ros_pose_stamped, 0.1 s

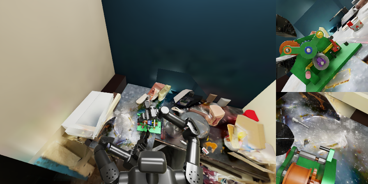R 477 66 227, 18 47 -87, 19 -88 -43, 0. L 397 -6 163, 92 -34 -22, 9 71 -70, 40. Camera -75 76 1192, 70 -1 -71, -2 -100 0
right_pose: {position: {x: 0.4774, y: 0.0661, z: 0.2269}, orientation: {x: -0.963, y: -0.074, z: -0.109, w: 0.234}}
right_gripper: {position: 0.0000}
left_pose: {position: {x: 0.3972, y: -0.0064, z: 0.1626}, orientation: {x: -0.172, y: 0.761, z: -0.341, w: 0.524}}
left_gripper: {position: 0.0403}

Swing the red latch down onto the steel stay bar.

right_pose: {position: {x: 0.4769, y: 0.0675, z: 0.2225}, orientation: {x: -0.963, y: -0.076, z: -0.107, w: 0.234}}
left_pose: {position: {x: 0.3972, y: -0.0066, z: 0.1626}, orientation: {x: -0.172, y: 0.761, z: -0.341, w: 0.524}}
left_gripper: {position: 0.0406}
